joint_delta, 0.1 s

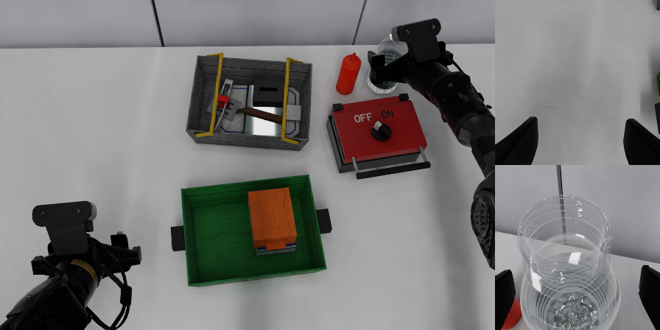R joints 2 137 -102 59 11 -68, 638 -257 102, 82 20 -54, 25 -97 1, 89. L joints -29 63 -27 40 31 -65, 254 247 149, 61 5 -79, 10 -100 1, 59. Camera 17 24 924, 43 0 -90, 0 -100 0

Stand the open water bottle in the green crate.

R499500500513504489492 L500500500500500500501
